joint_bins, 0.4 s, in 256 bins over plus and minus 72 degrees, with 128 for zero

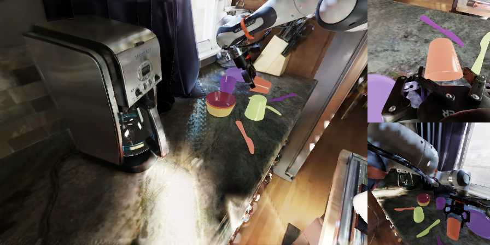R joints -22 51 1 -66 -22 85 -33, 536 -323 34, -60 -16 -78, -26 97 1, 88. Camera 258 541 428, 52 -60 -61, -75 -67 1

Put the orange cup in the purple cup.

128 128 128 128 128 128 128 138
